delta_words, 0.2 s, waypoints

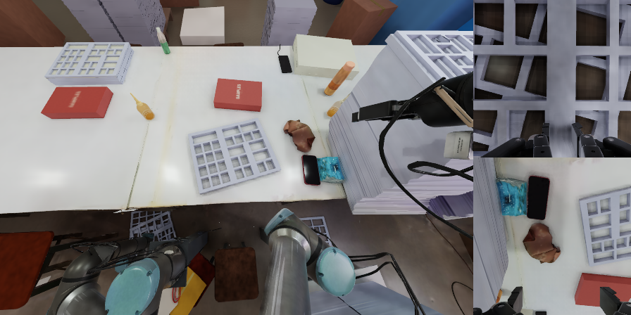R 346 276 228, 0 88 48, -100 2 -4, 87. L -700 1411 -296, 0 100 0, 45 0 -89, 28. Camera 1436, 3 92 38, 100 -3 0

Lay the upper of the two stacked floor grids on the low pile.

L up 4 tipaway 0 close 28
